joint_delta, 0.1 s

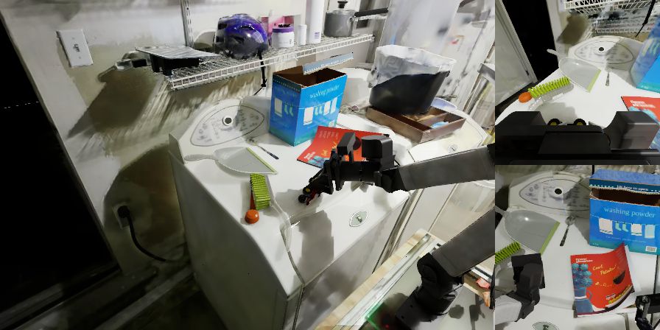R joints -14 78 33 22 -34 -12, 378 -3 49, 88 36 -31, 38 -92 -1, 44. Camera 4 538 547, 66 -50 -57, -60 -80 0

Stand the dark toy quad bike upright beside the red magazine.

R504503498515522513499
